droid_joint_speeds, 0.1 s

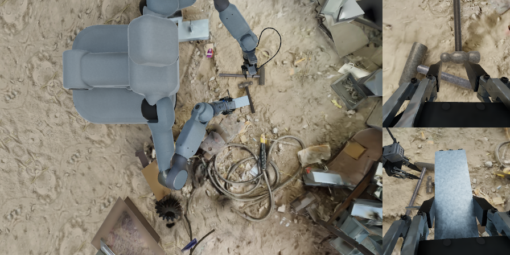R joints -44 22 -34 129 81 -19 49, 377 -184 270, 60 15 -79, 24 -97 0, 54. L joints 12 -64 63 -60 -40 14 27, 499 -17 87, 15 -57 -81, -97 -26 1, 37. Camera 162 -244 2022, -2 -4 -100, 100 -2 -2

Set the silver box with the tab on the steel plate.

[-0.09, -1.38, 0.12, 0.37, 0.12, 0.46, -0.94, 0.62, 0.00, 0.00, 0.00, 0.00, 0.00, 0.00, 0.00, 0.62]
